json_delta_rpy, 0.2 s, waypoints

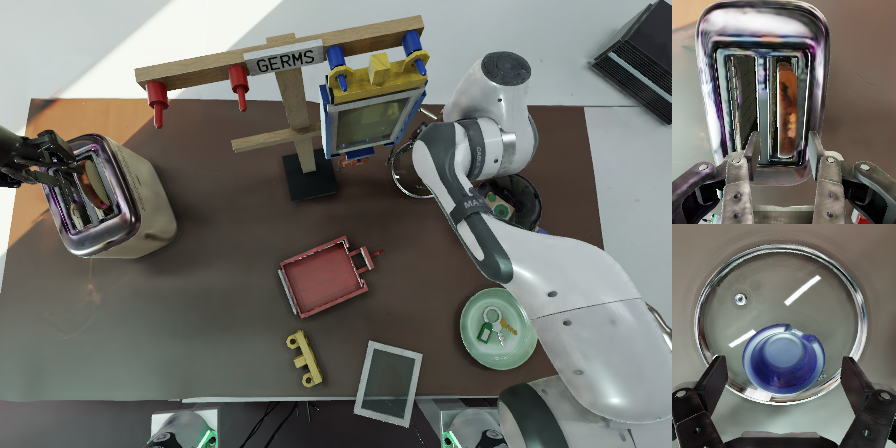R 740 -253 63, -2 -1 -100, -67 -74 2, 86. L 635 490 257, 0 1 -100, 47 -88 -1, 46. Camera 470 4 763, 15 -2 -99, 0 -100 2

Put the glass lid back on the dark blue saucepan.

{"right": {"position": {"x": -0.3, "y": 0.6, "z": -11.8}, "rotation": {"roll": 0.4, "pitch": -0.8, "yaw": 0.7}}, "left": {"position": {"x": -0.3, "y": 0.2, "z": 0.0}}}
